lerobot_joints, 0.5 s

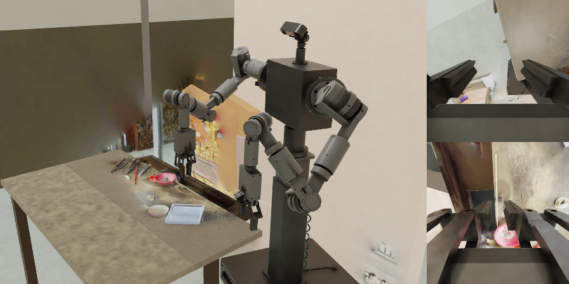R joints 160 -102 -96 -53 10 119 -71, 462 -61 75, 0 0 -100, 95 30 0, 22. L joints 50 69 -84 -111 -49 138 -50, 395 466 103, 0 -3 -100, 0 -100 3, 74. Camera 941 1613 861, -32 -88 -34, -94 34 0
{"right_j1.pos": 160.4, "right_j2.pos": -102.0, "right_j3.pos": -96.1, "right_j4.pos": -53.1, "right_j5.pos": 10.0, "right_j6.pos": 118.9, "right_j7.pos": -71.1, "right_grip.pos": 29, "left_j1.pos": 50.1, "left_j2.pos": 68.5, "left_j3.pos": -83.7, "left_j4.pos": -111.0, "left_j5.pos": -49.2, "left_j6.pos": 138.0, "left_j7.pos": -50.3, "left_grip.pos": 100}

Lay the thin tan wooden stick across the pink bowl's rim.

{"right_j1.pos": 158.3, "right_j2.pos": -101.8, "right_j3.pos": -96.9, "right_j4.pos": -52.5, "right_j5.pos": 10.3, "right_j6.pos": 116.4, "right_j7.pos": -72.2, "right_grip.pos": 19, "left_j1.pos": 49.8, "left_j2.pos": 68.3, "left_j3.pos": -83.8, "left_j4.pos": -110.9, "left_j5.pos": -49.3, "left_j6.pos": 138.1, "left_j7.pos": -50.3, "left_grip.pos": 100}
